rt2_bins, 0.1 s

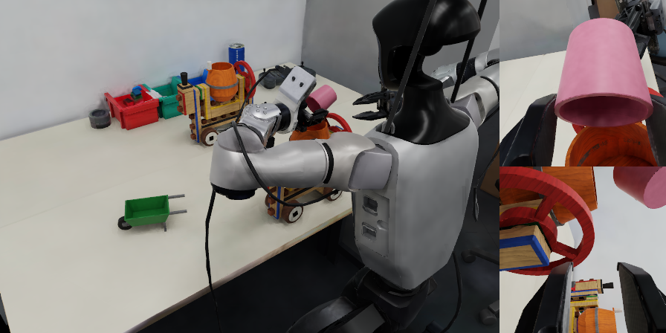R 203 -104 210, 33 94 -7, 19 0 98, 26. L 213 19 250, 14 -98 -14, -96 -10 -25, 47. Camera -325 574 625, 67 -49 -57, -59 -81 0

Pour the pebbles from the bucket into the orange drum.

0 128 128 128 128 128 128 174 128 128 128 128 128 128 248
